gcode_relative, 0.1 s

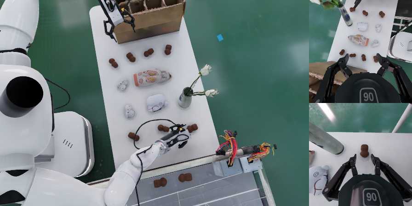R 603 -77 54, 66 31 -68, 26 -95 -18, 56. L 354 401 287, 26 -47 -84, -94 -31 -12, 98. Camera 404 -215 1333, 4 24 -97, 99 -15 0

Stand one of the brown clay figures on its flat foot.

T1 G91 G1 X0.9 Y-0.3 Z-0.6 A0.0 B0.0 C0.0 S54.3
